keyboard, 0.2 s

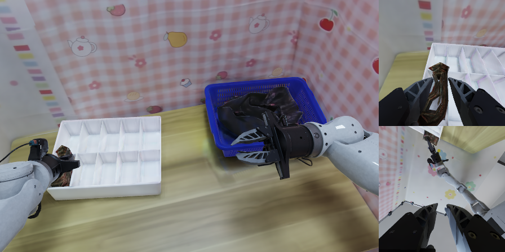R 104 501 349, -95 -18 -26, 19 34 -92, 21. L -354 696 448, -6 68 73, 99 -4 12, 32. Camera 800, 0 78 63, 100 0 0

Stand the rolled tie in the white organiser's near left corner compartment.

R> x1 L> f2 x7
